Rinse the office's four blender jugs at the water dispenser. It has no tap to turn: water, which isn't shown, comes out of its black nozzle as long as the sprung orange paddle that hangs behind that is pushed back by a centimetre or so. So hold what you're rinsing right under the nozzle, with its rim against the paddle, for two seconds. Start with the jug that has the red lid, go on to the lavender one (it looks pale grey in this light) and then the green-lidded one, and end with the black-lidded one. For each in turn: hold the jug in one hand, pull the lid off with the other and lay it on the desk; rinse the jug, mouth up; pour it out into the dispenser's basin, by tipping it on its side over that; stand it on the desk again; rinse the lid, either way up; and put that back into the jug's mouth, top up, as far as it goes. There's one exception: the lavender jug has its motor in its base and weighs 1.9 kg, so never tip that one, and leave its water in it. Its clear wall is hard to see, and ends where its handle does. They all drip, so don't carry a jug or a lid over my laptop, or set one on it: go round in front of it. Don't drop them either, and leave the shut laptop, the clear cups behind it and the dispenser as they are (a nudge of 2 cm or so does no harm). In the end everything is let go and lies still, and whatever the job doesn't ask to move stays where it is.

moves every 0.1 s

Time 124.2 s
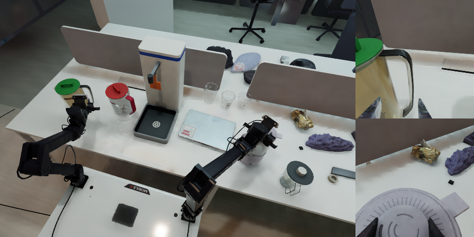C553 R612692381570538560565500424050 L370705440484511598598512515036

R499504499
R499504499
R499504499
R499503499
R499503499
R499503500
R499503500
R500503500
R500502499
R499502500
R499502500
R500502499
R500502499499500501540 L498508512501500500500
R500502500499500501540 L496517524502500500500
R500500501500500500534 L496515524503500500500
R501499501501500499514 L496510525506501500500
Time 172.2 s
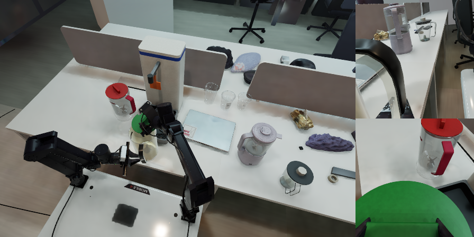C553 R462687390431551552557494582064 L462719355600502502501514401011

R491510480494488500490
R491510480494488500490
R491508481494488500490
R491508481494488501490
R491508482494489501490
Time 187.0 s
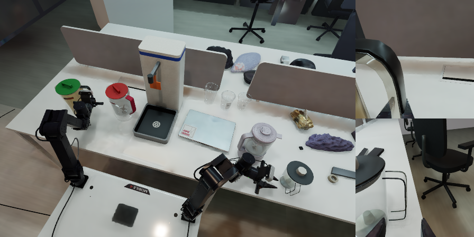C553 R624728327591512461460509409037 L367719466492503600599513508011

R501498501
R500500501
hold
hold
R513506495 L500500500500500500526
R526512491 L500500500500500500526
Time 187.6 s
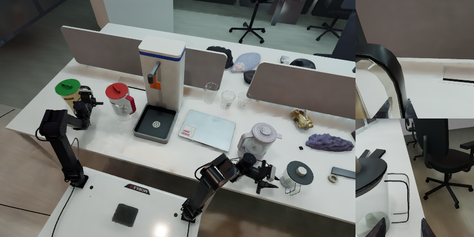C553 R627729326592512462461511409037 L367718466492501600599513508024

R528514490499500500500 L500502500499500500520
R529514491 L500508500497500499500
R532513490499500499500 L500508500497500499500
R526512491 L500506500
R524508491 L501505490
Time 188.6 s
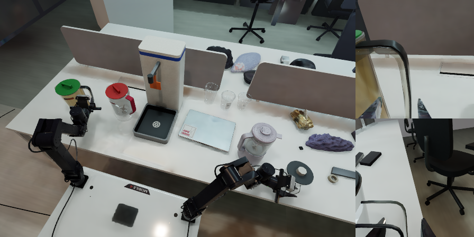C553 R648735319592511461460512409037 L368714452492503600599513508036

R501504498 L502483473496499499500
R501504499 L501494483496499499500
R500504499499500502464 L501497486495499499500
R500505499499500502464 L501496486495500499500
R500504499499500501477 L501494486497500499500
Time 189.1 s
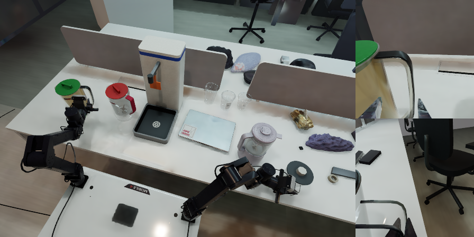C553 R648736318592511462460511409008 L368707443491507599599513508036

R500502499499500500493 L501498489497500499500
R500502499499500501493 L501499491497500499500
R500502500500500501493 L501499493
R500502500 L501499494
R499502500 L501499494498499500500
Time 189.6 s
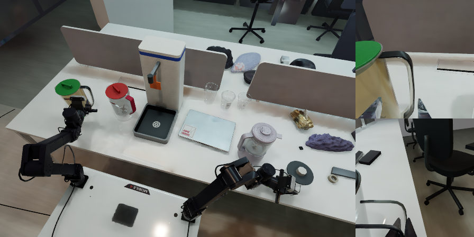C553 R648736318592511461460511409008 L369705439492509599599513507036

R499502500 L500498494
R499502500 L500499495
L500500497
hold
hold
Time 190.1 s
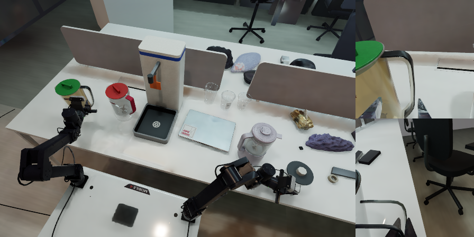C553 R648736318592511461460511409008 L369704437491510599599513508036

hold
hold
R500496500 L513501492497506500534
R500491501 L526500484496512500534
R500489501 L529500483496513500521
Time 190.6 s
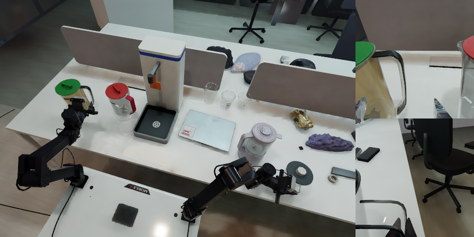C553 R648736318591513461460508409008 L374703434499512599599513500067

R500475500 L530503483495514501505
R500462500501500496494 L532504481494515502500
R501457500502500495494 L529503482495514501500
R492458498504498492494 L529503481495514501500
R482461495504495491494 L532502480495514501500
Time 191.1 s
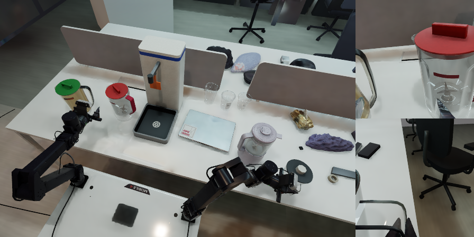C553 R644729317591518464463503407008 L388703425519518596597513478070

R481466495504495491494 L529501482496513501500
R478469495504493490494 L527500482496513501500
R472471495505491490494 L528498480496514502500
R473471495505492490494 L528498480496514501500
R473469498505491489494 L527499479496514501500
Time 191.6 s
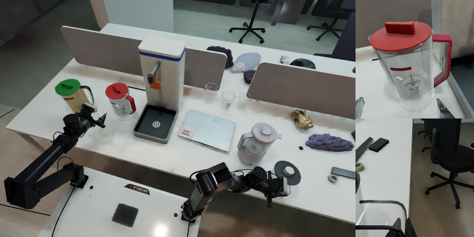C553 R629727314595520476474503403008 L401703416539524589590512458070

R471470500505490489494 L528500478496515501500
R474472500504491489494 L526499480497514501500
R474472503504490490494 L526499479496514501500
R471473505504489490494 L528498477496514501500
R474474506505490490494 L525497479497513501500
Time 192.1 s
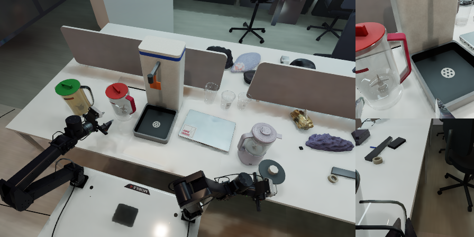C553 R613724314598519492491506401008 L413702405557530577578510438070

R474477509504489491494 L524498479496513501500
R471478511504488492494 L526498477496515501500
R475479511504489492494 L524498478496514501500
R475480515504489493494 L523498478496513501500
R473481519504488493494 L524497476496514501500
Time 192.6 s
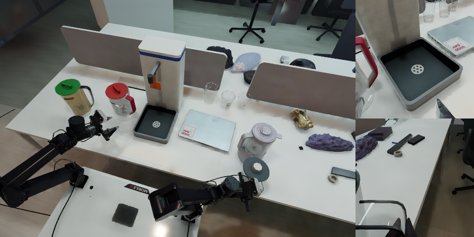C553 R599723318598518509508507401008 L424701395571534562563507423070

R475481519504488493494 L522497478497513501500
R476483521504488493494 L522498478496513501500
R475483524504487493494 L524497476496514501500
R476483523504488493494 L523497477496514500500
R476483524505488494494 L522497477496513500500
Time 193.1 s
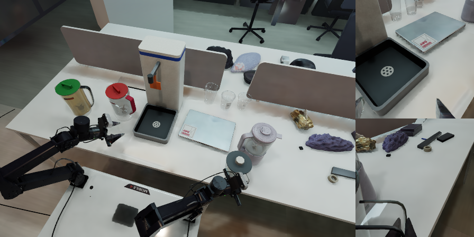C553 R586725328594518530529507405008 L435700385581539543546504411070

R475483526505488494494 L523497476496514500500
R477482524505489495494 L522496476496513500500
R477482523506489495494 L513497485497508500500
R476481525507489495494 L505498494498503500500
R476481525507489495494
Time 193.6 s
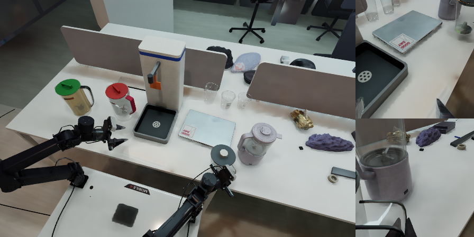C553 R572726341585518550550506413008 L441700378586541531534501406070

R475480525508488496494
R474478524509488496494
R474478524509488497494
R473478524509488498494
R473477523510489498494
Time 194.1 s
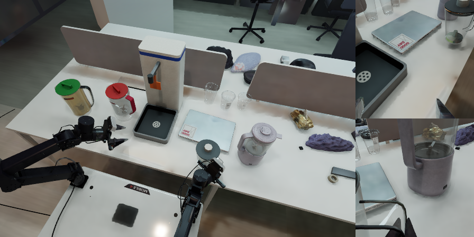C553 R558727352571519568569505427008 L441699378586541531534500406070

R472475523510489498494
R472472521512489499494
R471470521512488500494
R470469521513488501494
R468469521513489501494
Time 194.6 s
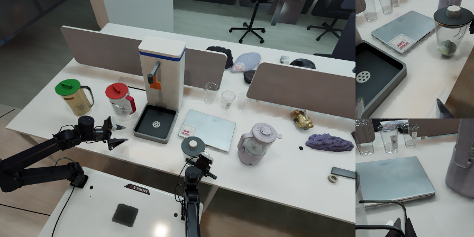C553 R543727362553521582584503446008 L441699377586541530533500406070

R468469520513489502494
R468468519513489503494
R480469513513494503494
R479471513513494504494
R474472516512493504494
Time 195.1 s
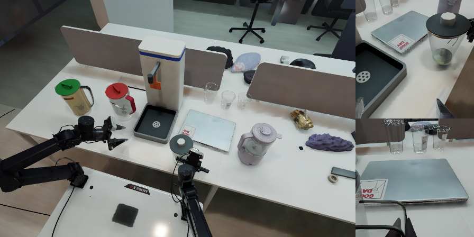C553 R529726368538520590592502461008 L441699377586541530533500406070

R465471519512489505494
R477470514513493506494
R477471514512494506494
R471473517512492506494
R463473520511489506494
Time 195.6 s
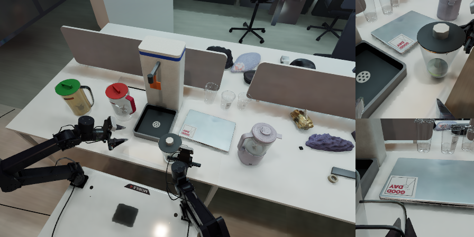C553 R515727373522521595597502477008 L441699377586541530533500406070

R473472515512493507494
R473472516512493507494
R469475518511492507494
R463476520511490507494
R472474516511493508494
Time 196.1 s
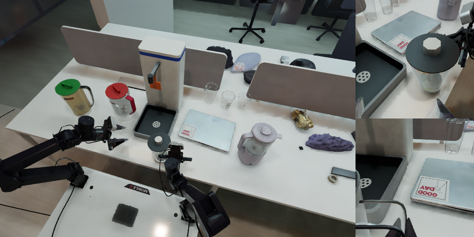C553 R502728379507521598600503492008 L441699377586541530533500406070

R472474516511493508494
R469477518510493508494
R463478519510491508494
R471476516510493508494
R476475515510494508494
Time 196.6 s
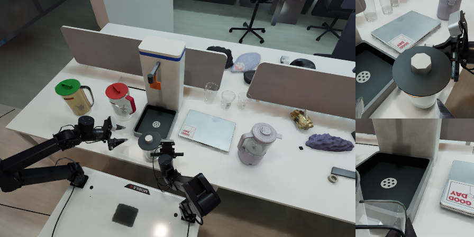C553 R489729384495521598600504504008 L441699377586541530533500406070

R479476514510496508494
R479477513510496508494
R482476511510496508494
R485475511509497508494
R487475510509498508494
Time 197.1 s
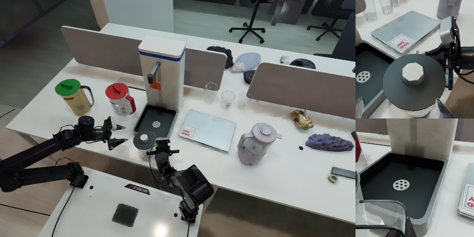C553 R482730387489520597599505511008 L441699377586541530533500406070

R488476509509498507494
R489476508509498507494
R489475508509498508494
R489475509509498508494
R491475508509499508494
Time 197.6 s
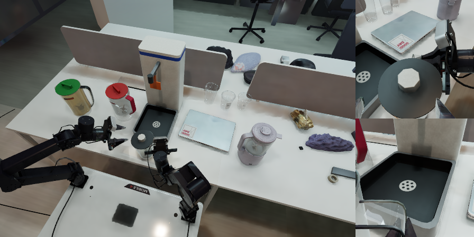C553 R479731389485520597599505514008 L441699377586541530533500406070

R494474506509500508494
R496474506509500508494
R496474506508500508494
R497474506508501508494
R497475505508501507494
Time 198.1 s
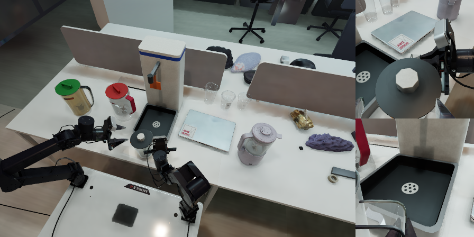C553 R478729390484518597599506515008 L441699377586541530533500406070

R498479504507501507494
R499485503505501505494
R500491502503501503494
R500496500
R500498500
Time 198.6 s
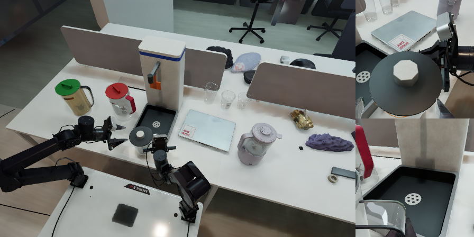C553 R477725390484512598598510515008 L441699377586541530533500406070

hold
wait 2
L512509504501497500500
L523517508501495500500
L520515510502494499500
L520513513502493499500
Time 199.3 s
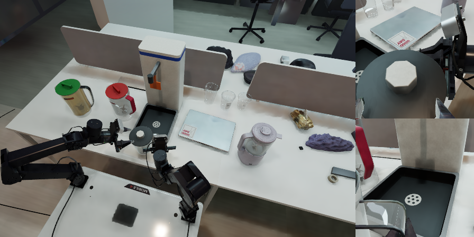C553 R477725390484512598598510515008 L448705379584542533537501407070

L525513513503493498500
L524514514502494499500
L520508513501496498500
L513502510501498497500
L509499507
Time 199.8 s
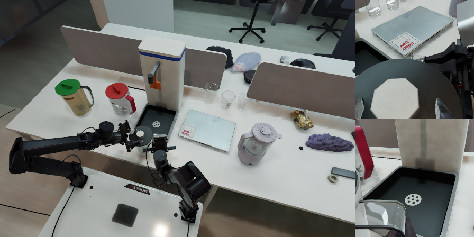C553 R477725390484512598598510515008 L457711383583542538541501409070

L505497505
L502498503
L500497503
L500497503
L500497502501499499460
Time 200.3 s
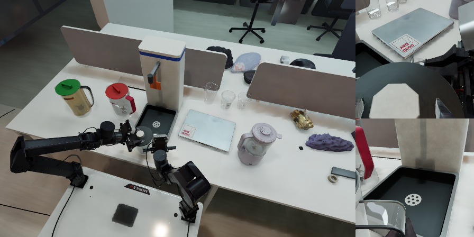C553 R477725390484512598598510515008 L458711383583541538541501409063

L500497502501499499460
L500498502501499500460
L499498501501499500462
L499499501501499500463
L500500500500500500463
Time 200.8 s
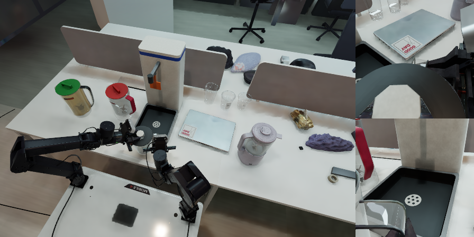C553 R477725391484512598598510514008 L458711384583540539542502409038

L500489499
L500478499
L495473501
L490475502
L478486507
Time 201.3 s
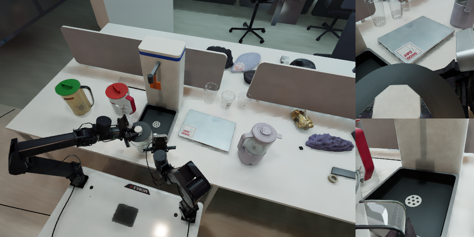C553 R477724391484511598598511514008 L456701385583539540542501409038

L469492511500502502490
L465496512500503502490
L478499505500504502490
L478499504500504501490
L472498507500504501490
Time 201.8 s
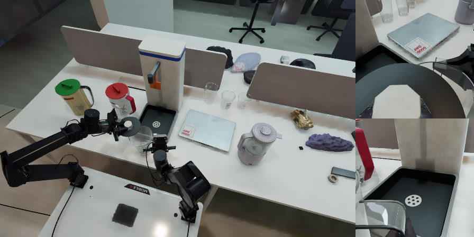C553 R477725391484512598598511514008 L442699391583541539542502409038

L465498511
L479499504499504501490
L481508502499504501490
L477515505499505500490
L471521508499504501490
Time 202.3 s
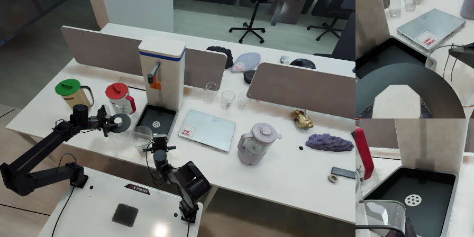C553 R477725391484512598598510514008 L428701397583542538541501409038

L481528503499506500490
L490535499500506500490
L494538499500506500490
L497522500501505499490
L501522498501505499490
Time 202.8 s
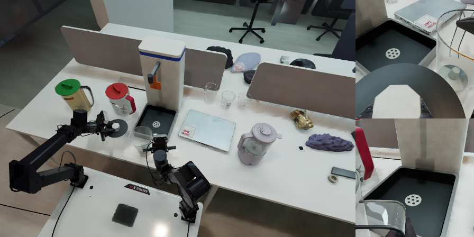C553 R477725391484512598598510514008 L423716398584543533537500407038

L503529496501505498490
L503538496500505499490
L502523497501504499490
L503522496502505499490
L503529494501505498490
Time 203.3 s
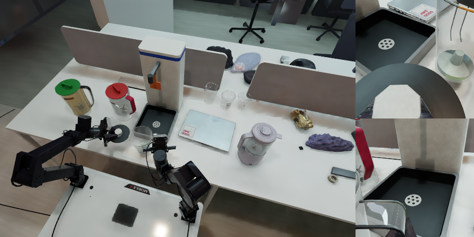C553 R477725391484512598598510514008 L423730397585543530533500406038

L503538493499505499490
L503522495501504498490
L502521495502504498490
L501528493501505498490
L500533492499505499490
